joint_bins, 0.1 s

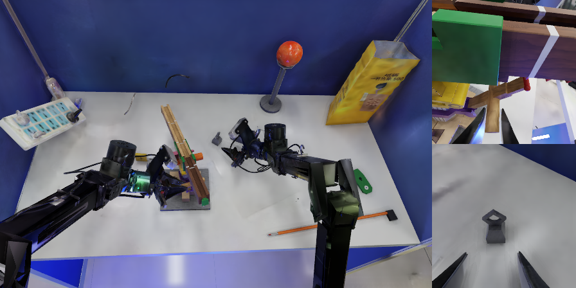R joints 8 127 76 12 -40 -28, 524 -132 33, 51 70 -50, 81 -59 -2, 51. L joints -24 96 58 -6 50 13, 326 20 137, 10 -89 -45, -87 -30 39, 13. Camera -2 9 853, 54 -10 -84, -6 -99 8

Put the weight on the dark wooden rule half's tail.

128 128 128 128 128 128 151 127 127 126 130 127 127 0
